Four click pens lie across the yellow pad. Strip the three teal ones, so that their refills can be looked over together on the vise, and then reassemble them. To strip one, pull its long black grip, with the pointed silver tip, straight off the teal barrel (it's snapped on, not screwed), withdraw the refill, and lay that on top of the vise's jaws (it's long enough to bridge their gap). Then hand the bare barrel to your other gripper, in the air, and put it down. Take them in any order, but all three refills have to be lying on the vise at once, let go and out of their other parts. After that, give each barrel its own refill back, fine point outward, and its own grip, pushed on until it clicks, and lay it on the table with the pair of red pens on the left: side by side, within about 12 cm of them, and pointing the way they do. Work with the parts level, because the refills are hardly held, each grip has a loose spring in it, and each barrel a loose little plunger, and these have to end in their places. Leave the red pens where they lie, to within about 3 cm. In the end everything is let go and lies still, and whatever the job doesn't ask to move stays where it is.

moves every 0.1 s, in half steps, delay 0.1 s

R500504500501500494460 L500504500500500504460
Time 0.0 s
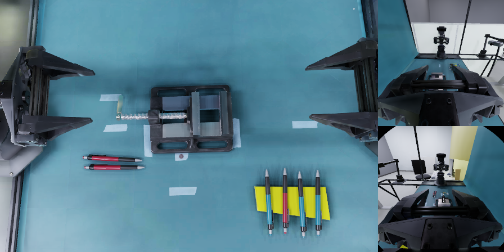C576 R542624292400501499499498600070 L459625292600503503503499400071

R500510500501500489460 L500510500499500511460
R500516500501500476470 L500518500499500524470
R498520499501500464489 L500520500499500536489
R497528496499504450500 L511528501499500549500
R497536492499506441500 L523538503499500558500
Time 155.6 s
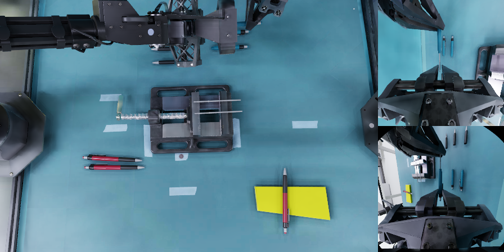C576 R528670345467581453499550587008 L502672347535581547503549413004

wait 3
L494500499
L489500499
L474502498
L462500499
L454494497
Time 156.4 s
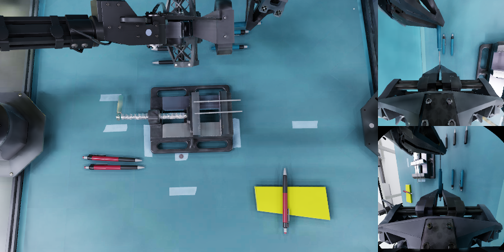C576 R528670345467582453499550587008 L499673347535581547502549413000

L453492496
L447494497
L447494497
L454492498
L458494499
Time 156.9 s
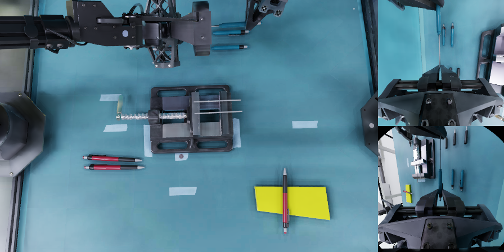C576 R528670345467582453499550587008 L489673347535581547502549413000

L472494490
L484496483496498498500
L505498455488500498500
L519500429480500499500
L522498435485502499500
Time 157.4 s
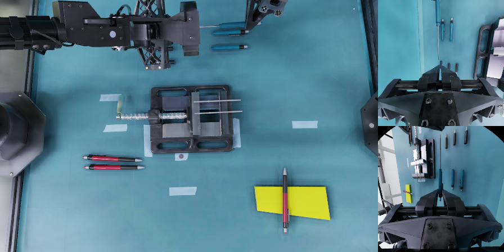C576 R528670345467582453499550587008 L486674342533584543504544410000

L530492430483504498500
L531494426481502497500
L537496416479502498500
L531500428482504500500
L531502428482502500500
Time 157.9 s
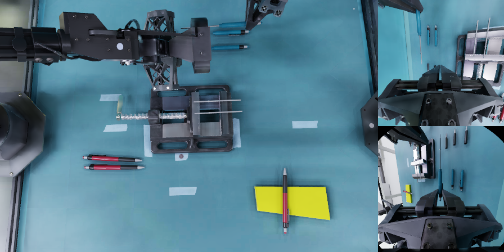C576 R528670345467581453499550587008 L492674327535589531503532405000

L532502424480500499500
L535504415478502500500
L530504425482504500500
L529504427482504500500
L531506423481502502500
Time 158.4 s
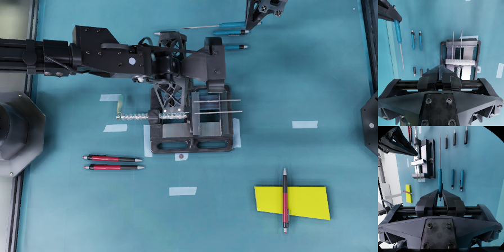C576 R528670345467581453499550587008 L497674314535592518504518402000

L531506419479502501500
L526506428482504500500
L524508440485504499500
L519510449488502501500
L516512456491502500500
